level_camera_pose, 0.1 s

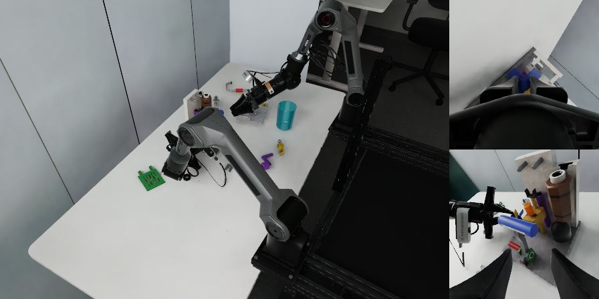R 38 736 988, -86 46 -24, -8 35 93, 45. L -132 810 889, 6 39 92, -63 -70 34, 15. Camera 851, 0 69 73, 100 0 0
R510684497414546476492535593045 L467703472506539592437430534015

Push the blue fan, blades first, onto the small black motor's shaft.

L468701473508537593437430533000
